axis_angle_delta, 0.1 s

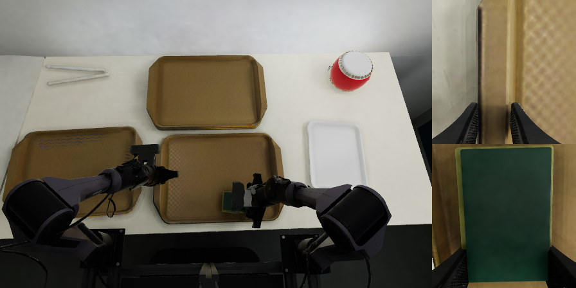R 142 -135 22, 1 25 -97, 100 -4 0, 56. L 220 165 38, 26 -8 -96, 7 -99 10, 27. Camera -12 -13 942, 36 -1 -93, 3 -100 2

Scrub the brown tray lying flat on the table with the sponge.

right position: 0.0 -4.7 -0.3; rotation: -0.40 0.06 -0.91 1.3; gripper: 1.6
left gripper: 0.0
